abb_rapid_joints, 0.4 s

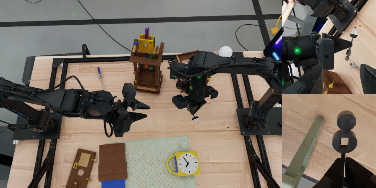R joints -19 96 76 -77 -29 43, 10 -178 162, -49 5 -87, 36 -90 -25, 2. L joints -10 82 71 -15 -14 51, -39 11 316, 9 -90 -43, -57 30 -76, 30. Camera -287 1 1009, 41 3 -91, -1 -100 -4
T_ROB_R: MoveAbsJ [-19.0,96.1,76.1,-77.4,-28.7,43.3], vmax, fine, tool0;
T_ROB_R: g_MoveTo 2.1;
T_ROB_L: MoveAbsJ [-10.3,82.1,71.2,-14.7,-14.1,50.5], vmax, fine, tool0;
T_ROB_L: g_MoveTo 29.5;

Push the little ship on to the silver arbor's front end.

T_ROB_R: MoveAbsJ [-16.9,97.9,83.1,-75.8,-35.1,58.6], vmax, fine, tool0;
T_ROB_R: g_MoveTo 0.0;
T_ROB_L: MoveAbsJ [-15.6,91.4,69.9,-6.0,-24.4,58.5], vmax, fine, tool0;
T_ROB_L: g_MoveTo 30.1;
